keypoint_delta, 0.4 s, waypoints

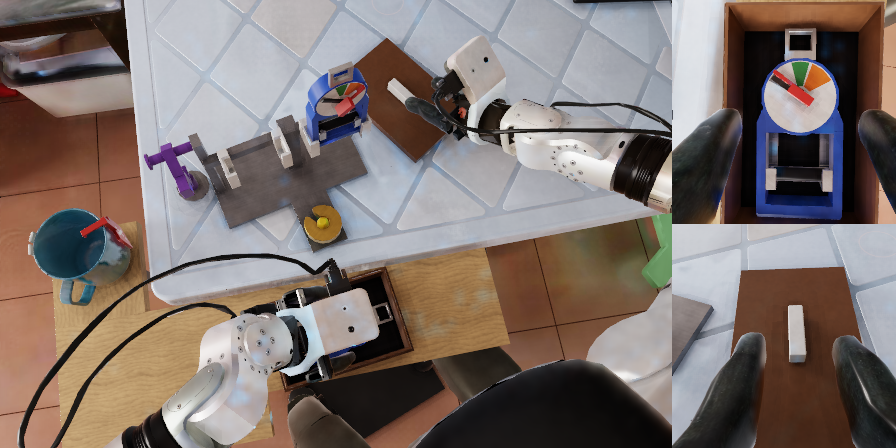R 115 605 324, -59 53 60, 74 5 67, 35. L 3 609 37, 50 85 16, 30 0 -95, 63. Camera 680, 0 97 25, 100 0 0

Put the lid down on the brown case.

R501514503509515494502514489 L499499501502499499501500499
